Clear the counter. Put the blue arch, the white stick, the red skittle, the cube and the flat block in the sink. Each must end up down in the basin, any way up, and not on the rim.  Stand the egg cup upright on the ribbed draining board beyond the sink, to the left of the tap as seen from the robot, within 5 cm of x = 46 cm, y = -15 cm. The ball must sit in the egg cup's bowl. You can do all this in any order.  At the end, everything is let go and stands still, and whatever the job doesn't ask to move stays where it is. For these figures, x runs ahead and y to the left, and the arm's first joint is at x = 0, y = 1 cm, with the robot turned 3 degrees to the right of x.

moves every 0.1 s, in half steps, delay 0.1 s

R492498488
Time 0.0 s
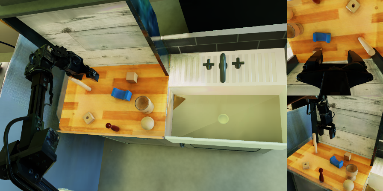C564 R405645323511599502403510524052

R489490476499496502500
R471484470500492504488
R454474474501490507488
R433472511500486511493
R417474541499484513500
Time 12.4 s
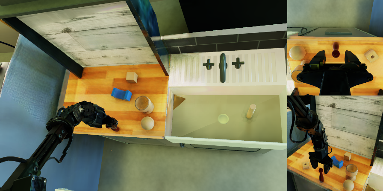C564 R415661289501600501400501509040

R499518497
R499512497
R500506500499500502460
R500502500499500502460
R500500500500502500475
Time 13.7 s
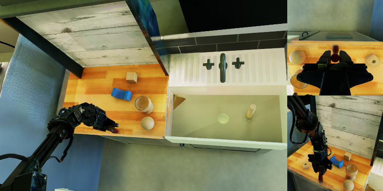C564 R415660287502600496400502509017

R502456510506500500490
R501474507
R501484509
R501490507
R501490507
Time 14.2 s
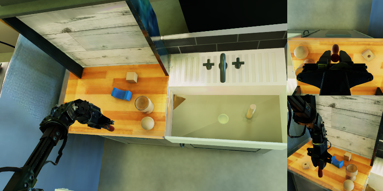C564 R415655288501600498400502509017

R501490507
R501490507
R500492504
R502496501
hold
hold
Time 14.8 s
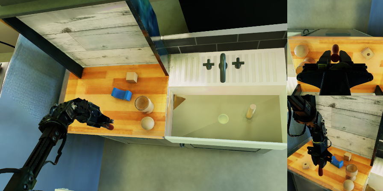C564 R415654289501600499400501510017

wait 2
R500484500
R502468501
R523454501
R544446499
R585470499
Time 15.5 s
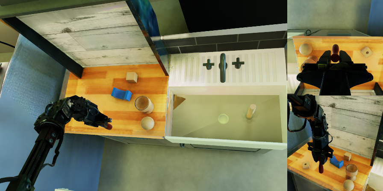C564 R417647288501600498400501509017

R618496498
R638524493500508500490
R640540492500510500490
R640548492498512499490
R639552489496510500490
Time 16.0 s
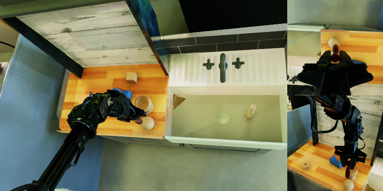C564 R444647289502600502400501506017

R638554487496510500490
R640554488497510501490
R637558484497508503490
R635560483497508501490
R629566483497508501490
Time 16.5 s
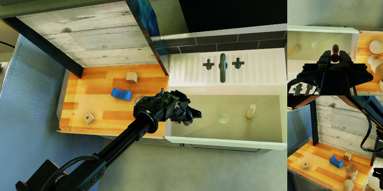C564 R476658288502600500400502507017

R623574481497506501490
R611586480497506503490
R601596482497506503490
R565594484
R532588485
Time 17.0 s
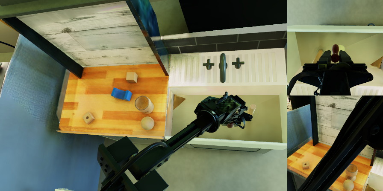C564 R504673287502600500401502510017

R508568491
R499552497
R499538497
R499528497
R498518499499498502521
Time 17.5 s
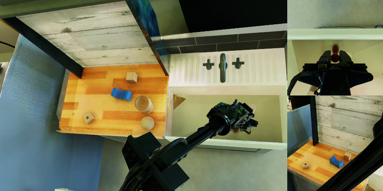C564 R507685286501600499401501511017

R498512499499498502521
R498508499500498500516
R496510498
R497510497
R497510497
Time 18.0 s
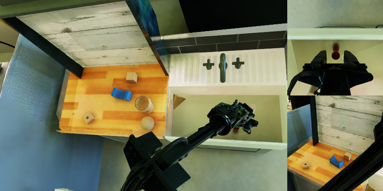C564 R507686286502600500401502510036

R496508498
R496506498
hold
hold
hold
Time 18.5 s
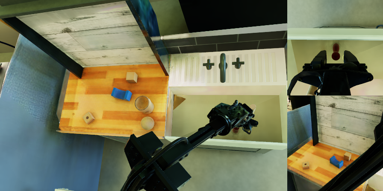C564 R507686286502600500400502510036

R497482497
R494466493
R493436495
R497406501
R476388516
R452384527
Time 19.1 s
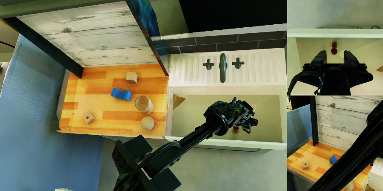C564 R506675285501600499400501510036

R421404543501500498512
R395424558503498499512
R377454565501494498507
R373472568501492498500
R369482568501492498500
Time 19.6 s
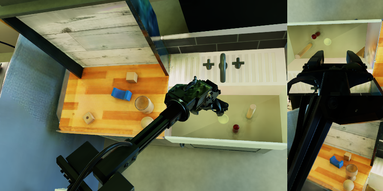C564 R486658295501600500401501513047

R367488568500494500500
R366490569500492500500
R368494570500492500500
R371494574500492500500
R373494579500492500500
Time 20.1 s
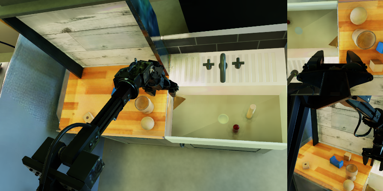C564 R457656311501600501401501514047

R376506578497492501500
R380514579496494500500
R401538565496496498500
R421558549498494499500
R455562520496496500500
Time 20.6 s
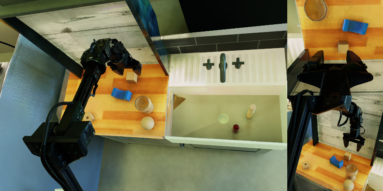C564 R433659330500600502401500512047

R480554502
R494528500
R496508498
hold
hold
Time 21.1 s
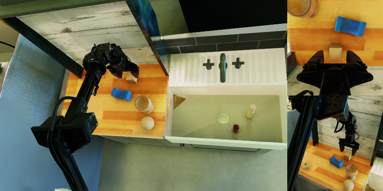C564 R429667331500600500401500510047

hold
hold
hold
R498514499
R497530501
R499536502
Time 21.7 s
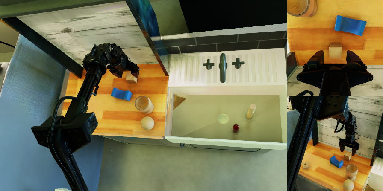C564 R429668332500600501401500511047

R497536503
R497526503
R498516504
R496504505502500501460
R497500503502500501460
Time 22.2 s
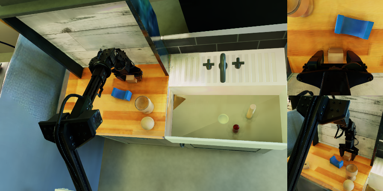C564 R429675331500600499401500511041

R497500503501498498467
R498500504501498498473
R497500501500500500473
R497500501500500500473
R500484500
R501468498
R504452500
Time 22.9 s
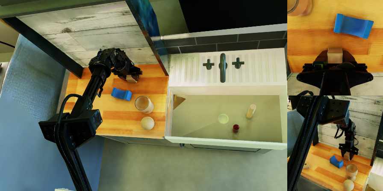C564 R429675332500600499401500512028

R506438500
R507444503
R507456503
R507472503
R506484502
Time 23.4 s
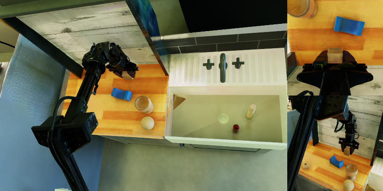C564 R428666331500600499401500511028

R504488502
R504490500
R504490502
R502492501
R503494499
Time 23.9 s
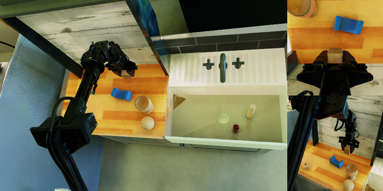C564 R428665332500600500401500511028

hold
hold
hold
hold
R503486499
R503472499
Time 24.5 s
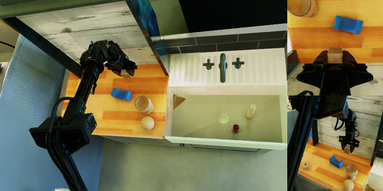C564 R428664332500600499401500511028

R521458481
R539450464
R572464443
R598484433
R614498426503506499490
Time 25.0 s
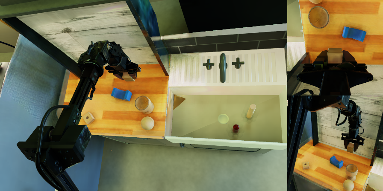C564 R436656323500600499400500509028

R618504426504506500490
R623508430502506501490
R626510434502508501490
R617530454502510501490
R605546468502510501490
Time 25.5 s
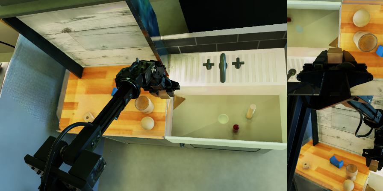C564 R463657307501600500400501508028

R577586478500506500490
R553622483
R528636486
R514636487
R507610490
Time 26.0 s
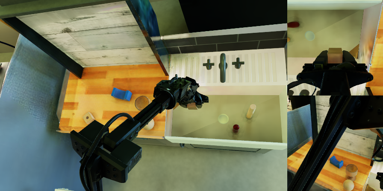C564 R478679304502600501401502510028

R501588492
R500564496
R500550496
R499532497
R500524500
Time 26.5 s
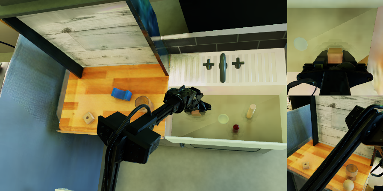C564 R478695303501600499401501510028

R500514500502500501517
R502510501502502501517
R501508498502502501515
R499508497
R501508498
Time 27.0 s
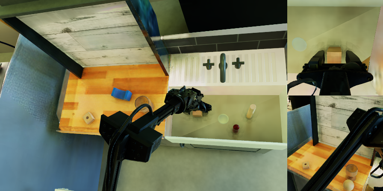C564 R478697303502600500400502509044

R499508497
R499506497
R498504499
hold
hold
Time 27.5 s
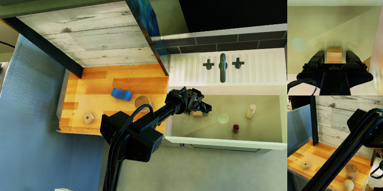C564 R478697303501600500401501510044

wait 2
R498486495
R495470491
R499440493500498500500
R502412501503494499500
R494384508503474499500
R482370512501454498500
R461368520503448497500
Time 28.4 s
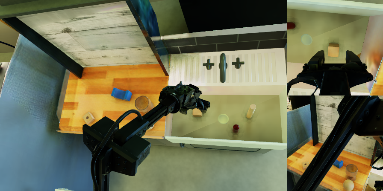C564 R477681301500600499400500498044

R446374520504446495500
R415398527504442495500
R395418534503442497500
R377448535501440498500
R368468535501438498500
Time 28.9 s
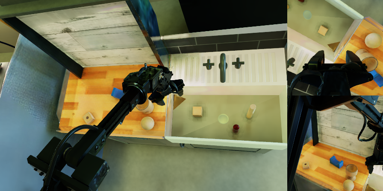C564 R462658307501600501411501454044

R361486537499436497500
R361498537499436497500
R360512534498438499500
R364518534499438497500
R385538525496444498500
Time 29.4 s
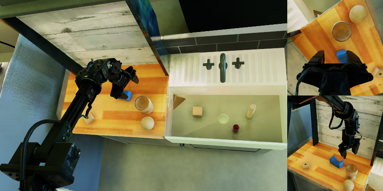C564 R431657316500600502444502417044

R406550521497452497500
R447552508497470497500
R477546497499486497505
R493524497501494498500
R498506499
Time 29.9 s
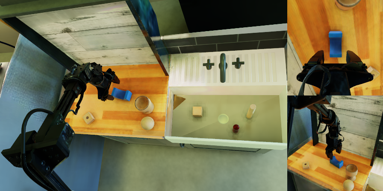C564 R415666319500600501468501405047

hold
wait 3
R501510498
R502520501
R500530500496498498500
R500538500
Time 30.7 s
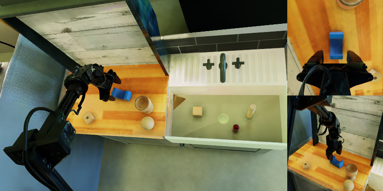C564 R416669319500600501469501405049

R499532502
R498524504
R498514506
R498508504
R496502505502500501460
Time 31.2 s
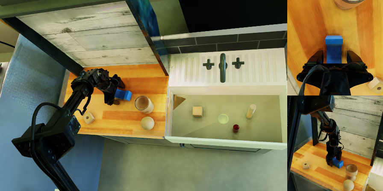C564 R416676318501600498469499405049

R498498506502500501460
R498498506502500501466
R498498506502498501472
R498498506500500500472
R498498504500500500472
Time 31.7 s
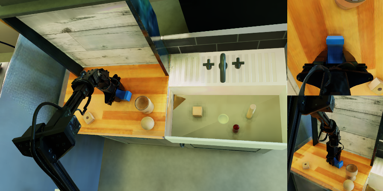C564 R416677318501600499469499405030

R500484500
R501470498
R505454498
R506438502
R507444505
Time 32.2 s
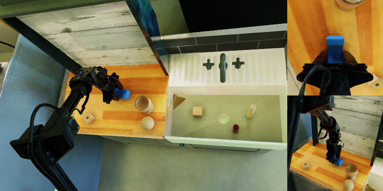C564 R416672318500600498470498405030

R506458502
R506474502
R503484503
R503490503
R504490502
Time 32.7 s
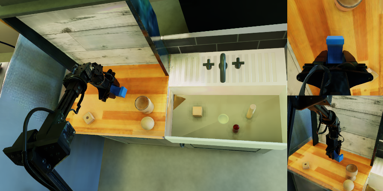C564 R416667318500600498470499405030

R504490502
R502490501
R501492503
R502496501
hold
hold
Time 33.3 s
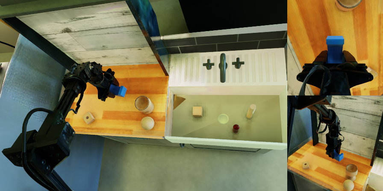C564 R416666319500600499470499404030

R503484499
R503470499
R521452491503502499490
R540444482503506499490
R582452476502516501490
R614470468502522501490
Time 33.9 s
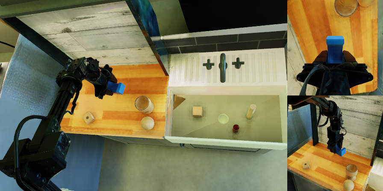C564 R420656317501600500470501405030

R632490460500528500490
R637504458500528500490
R635518457502528501490
R636526455502530501490
R634530455499530502490
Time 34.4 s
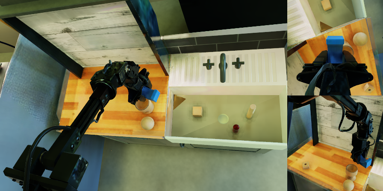C564 R449655309501600500455501411030

R635534457499530502490
R628556459499530502490
R620576457499530502490
R601598460498530504490
R583614463498530504490
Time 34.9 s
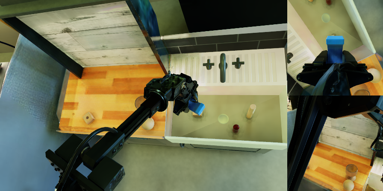C564 R479665300502600501438502421030

R554626469496526505490
R534632475496524505490
R513612484497516503490
R501592487498510504490
R499566493498506504490
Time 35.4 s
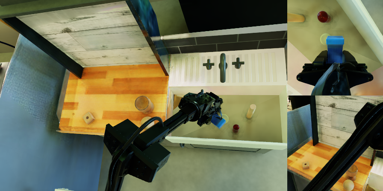C564 R490691296502600500428502430030

R499550493498506504490
R498534495
R497526497
R496516498502504501517
R498512499502504501517
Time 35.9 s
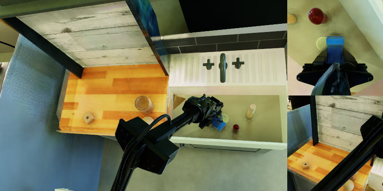C564 R490698296502600500428501430030

R498508499501504503514
R497510497
R497510497
R496510494499506502500
R497508497
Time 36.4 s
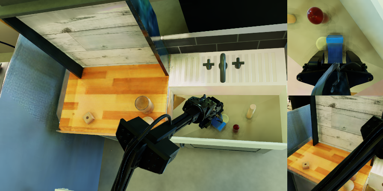C564 R490699296502600500427501431045

R498504499
hold
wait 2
R498482495
R495466491
R496432494
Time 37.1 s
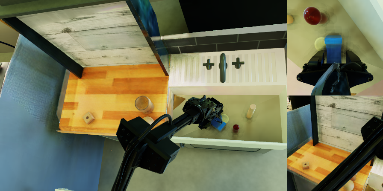C564 R489699295501600500427500431045

R502400501
R490372509
R474360511
R446366510503500497500
R426376510
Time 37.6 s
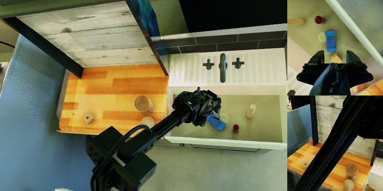C564 R487675294501600500424500435045

R394404514502494496500
R375428514502494496500
R359458514500492500500
R354474516503490499500
R351488513501490498500
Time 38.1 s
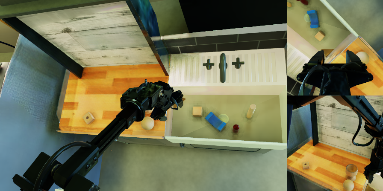C564 R461658296501600500421501439045

R349494512501490498500
R346496509501488498500
R347498507503488499500
R345500506502488501500
R346502504500488500500
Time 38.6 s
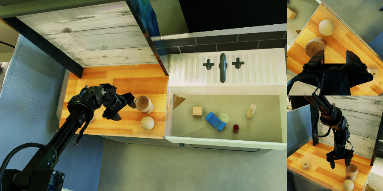C564 R427658298500600500419500442045

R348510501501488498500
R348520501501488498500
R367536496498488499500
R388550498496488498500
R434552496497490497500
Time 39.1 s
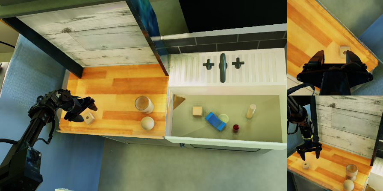C564 R394662300499600502419500441045

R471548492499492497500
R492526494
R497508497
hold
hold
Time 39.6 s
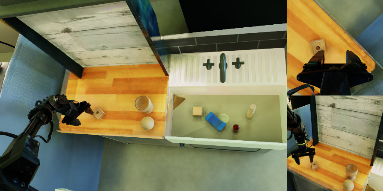C564 R388669300500600500421500439045

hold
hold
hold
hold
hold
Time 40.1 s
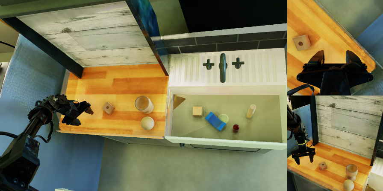C564 R388669300500600500421500439045

R518494503500496500500
R536488507500494500500
R557480520500486500500
R575474527500480500500
R584478538502482501500
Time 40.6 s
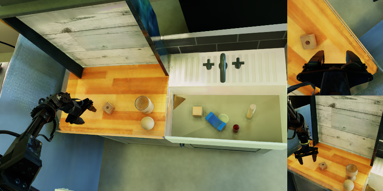C564 R393668301500600501428500431045

R585488540502484501500
R556506528499494502500
R528522516
R512518507
R506510502
